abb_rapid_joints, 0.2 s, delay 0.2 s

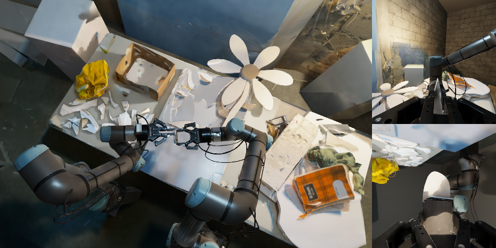R joints 90 -57 86 -26 -30 -181, 438 64 275, -50 87 3, -87 -50 4, 63. L joints 68 -86 140 -223 -129 -173, 435 88 369, 47 -87 -15, -88 -48 0, 16. Camera 231 -69 1481, 23 10 -97, 42 -91 1
T_ROB_R: MoveAbsJ [89.5,-56.8,86.0,-25.6,-29.9,-180.9], vmax, fine, tool0;
T_ROB_R: g_MoveTo 63.2;
T_ROB_L: MoveAbsJ [68.1,-85.9,140.0,-223.5,-129.3,-173.2], vmax, fine, tool0;
T_ROB_L: g_MoveTo 16.3;

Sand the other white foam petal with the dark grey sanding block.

T_ROB_R: MoveAbsJ [88.7,-51.2,88.5,-31.5,-30.8,-182.8], vmax, fine, tool0;
T_ROB_R: g_MoveTo 23.3;
T_ROB_L: g_MoveTo 0.1;
